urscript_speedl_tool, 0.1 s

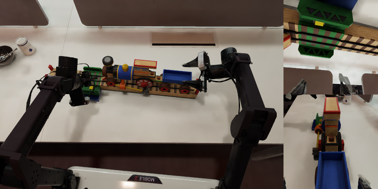R 182 690 432, -95 29 11, 11 1 99, 77. L -266 707 416, -6 82 57, -99 2 -15, 39. Camera 878, 0 90 44, 100 0 0

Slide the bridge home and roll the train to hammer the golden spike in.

speedl(in_tool([0.016, -0.093, -0.010, 0.00, -0.21, 0.01]), a=5) # right
rq_move(30) # right
speedl(in_tool([0.016, 0.004, -0.045, -0.02, 0.20, -0.01]), a=5) # left
rq_move(139) # left
